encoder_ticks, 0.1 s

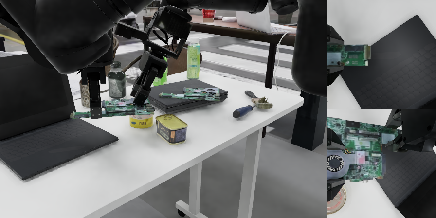R joints -58 -17 71 -87 -66 67 -10, 455 61 117, 21 39 -90, 86 -51 -2, 50. L joints -42 39 -60 -95 144 -15 88, 458 188 113, 0 1 -100, 86 -51 -1, 36. Camera -190 567 413, 68 -63 -37, -68 -73 0
1391,1851,2858,1059,1296,2810,1938,50,1568,2496,1361,970,3684,1874,3054,36

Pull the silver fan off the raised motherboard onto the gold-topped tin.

1390,1851,2860,1059,1295,2810,1938,36,1568,2496,1361,970,3684,1874,3054,20
